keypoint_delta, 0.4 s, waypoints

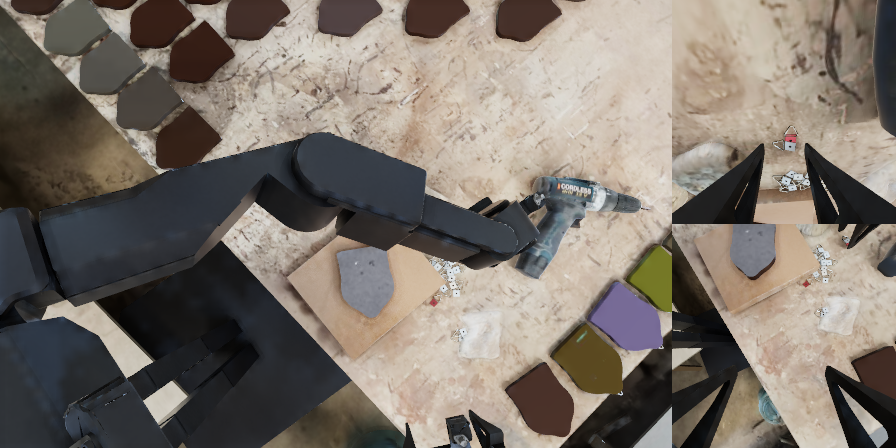R 163 704 -246, -10 88 47, 98 2 19, 99. L 253 803 55, -1 100 -1, 55 -1 -83, 45. Camera 819, 0 100 10, 100 0 0

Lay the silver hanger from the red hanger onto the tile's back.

R503497502498501500507499502 L500500500502501497497500504
